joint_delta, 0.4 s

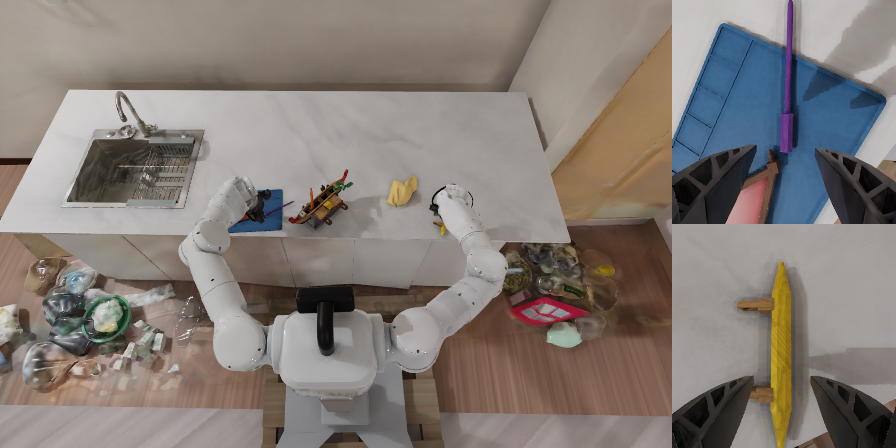R joints -10 -36 -8 -57 128 41 -39, 552 -462 55, 29 -21 -93, -40 -91 8, 44. L joints -12 -61 52 -51 -67 23 -38, 595 287 59, 26 -6 -96, -87 -45 -20, 45. Camera -182 -29 1351, 48 1 -88, -2 -100 -2

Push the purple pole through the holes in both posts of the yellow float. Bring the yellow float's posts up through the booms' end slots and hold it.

R484474493546483496537492 L534483495542499486496479
